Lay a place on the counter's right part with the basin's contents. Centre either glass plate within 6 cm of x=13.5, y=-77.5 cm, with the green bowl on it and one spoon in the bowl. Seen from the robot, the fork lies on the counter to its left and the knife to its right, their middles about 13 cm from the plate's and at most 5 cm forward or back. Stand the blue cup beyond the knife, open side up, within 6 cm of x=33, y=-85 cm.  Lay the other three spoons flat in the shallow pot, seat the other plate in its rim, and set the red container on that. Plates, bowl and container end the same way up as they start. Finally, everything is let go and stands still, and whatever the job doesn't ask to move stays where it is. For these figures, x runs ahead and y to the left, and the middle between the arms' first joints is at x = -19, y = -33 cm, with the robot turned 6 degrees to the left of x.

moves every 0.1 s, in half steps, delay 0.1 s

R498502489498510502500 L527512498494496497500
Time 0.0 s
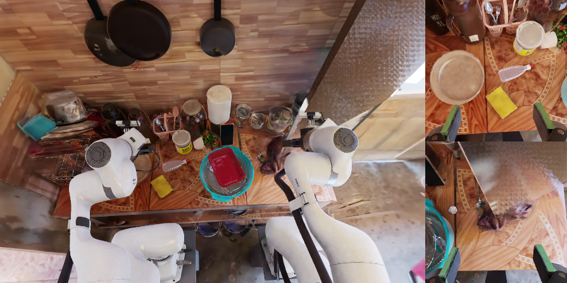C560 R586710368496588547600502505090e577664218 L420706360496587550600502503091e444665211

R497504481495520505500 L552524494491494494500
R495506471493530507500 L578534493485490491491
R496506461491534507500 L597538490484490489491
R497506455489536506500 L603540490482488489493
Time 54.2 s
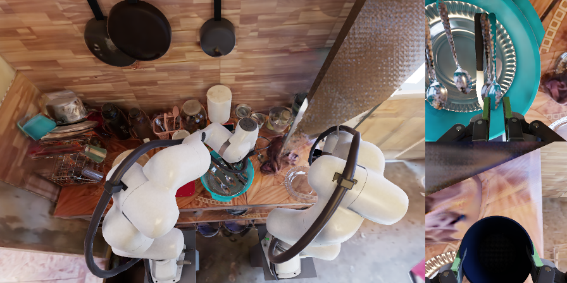C560 R638778384488583554599505514073e589640297 L531758366500600500578500562020e453640291

R538542553519482495490
R524530540517488497490
R521528532512492498490
R520524526511496498490
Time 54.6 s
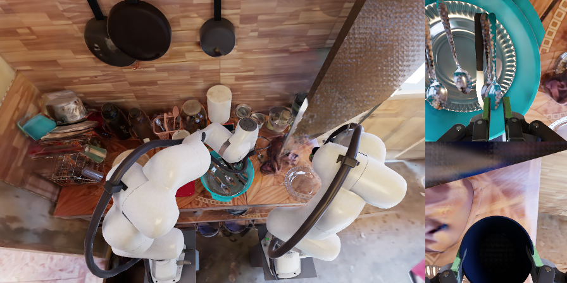C560 R642785390484579559597502524073e596644307 L531758366500600500578500562020e453640291

R518520523510498500490
R515512519508498499490
R514510516508500499490
R514508514508500499490
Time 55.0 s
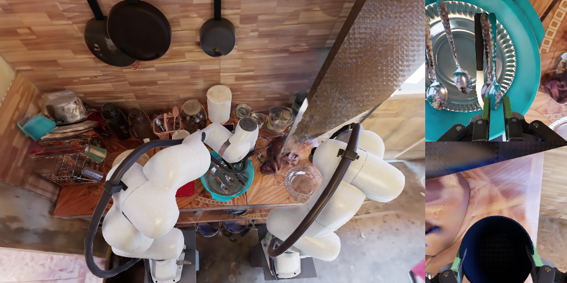C560 R643789392483579559597501526073e598647312 L531758366500600500578500562020e453640291

R512510514508500499490
R512512514508500499490
R512512514508502499490
R512506514508502499490
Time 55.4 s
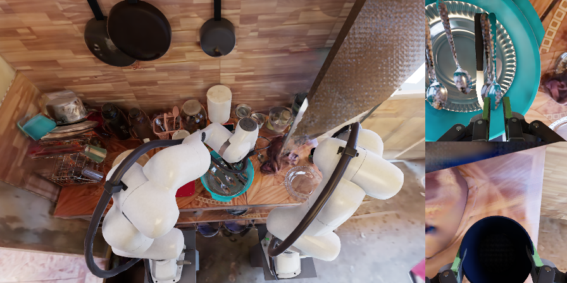C560 R643792393483579559596501526073e599648314 L531758366500600500578500562020e453640291

R510500512508502499490
R510496512506500499490
R509494510506500499490
R509494510506500499490
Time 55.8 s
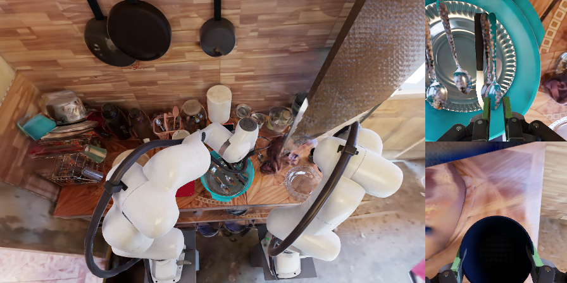C560 R643793393483578560597501526073e600649315 L531758366500600500578500562020e453640291

R509494510506500499490
R507494507506500501490
R507494505
R504496501
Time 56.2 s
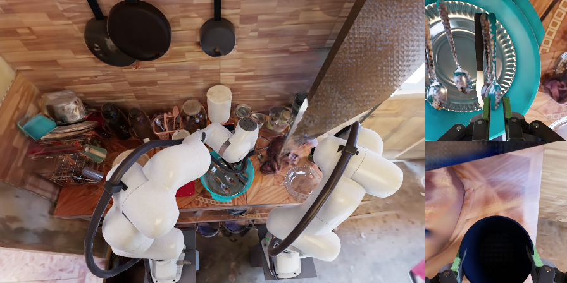C560 R644792394483577561597500526073e600649315 L531758366500600500578500562020e453640291

hold
hold
hold
hold
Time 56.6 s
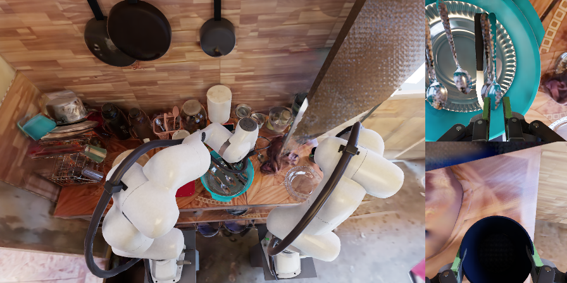C560 R645792394483577562597500526073e601649315 L531758366500600500578500562020e453640291

R498500500500500500517 L498526502
R498500500500500500517 L495550505
R503476484500500500517 L493574507
R505450468500502500511 L492592511498500500500
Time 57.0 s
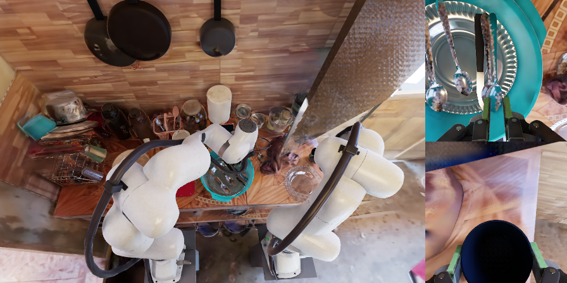C560 R645792394483577562597500526084e601649315 L530760366500600501579500561020e453641292

R505450468 L498576510
R498432451496508501495 L503566509
R490420438491514505495 L507554507
R486414427487518504500 L507548507
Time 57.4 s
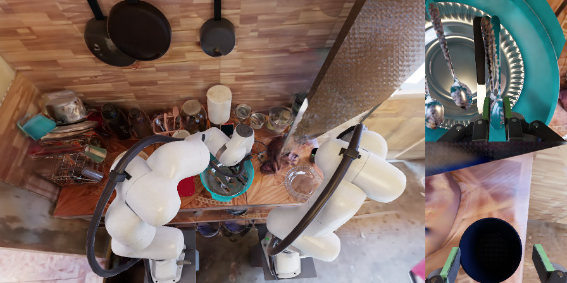C560 R647787392484576563597500524087e599646311 L529769366500600500580500560020e453642298

R478416421481528505493 L507552505
R469424420477538506493 L508558503
R460432421473546506488 L508548503
R454438424471548505493 L508536503
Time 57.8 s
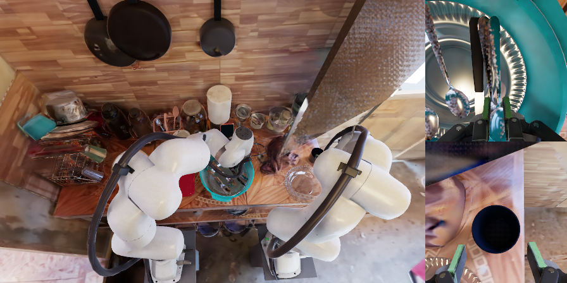C560 R646777384489581558599506511077e593641299 L529775367500600500580500560020e453644302

R453438426471550505488 L508524503
R457438426473550504494 L505516505
R461436427475552504489 L505510505
R466436425475554502493 L505506505
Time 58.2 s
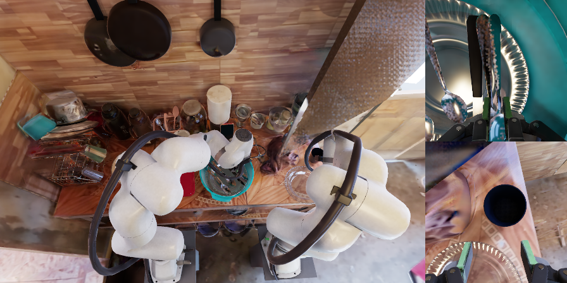C560 R640771376496589546598511487064e583638286 L529778367500600500579500561020e454645304

R470436422476554500486 L505504505
R470438422476554500492 L504502503
R469440420475554502486 L504502501
R470442420473554502493
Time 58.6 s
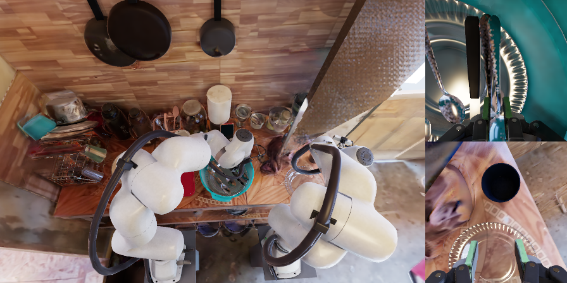C560 R636763369502594535592512462049e571637276 L529778367500600500579500562020e454646305

R472442421473554502488
R476446423474550500494
R484458437480540499500
R489464445480534497493
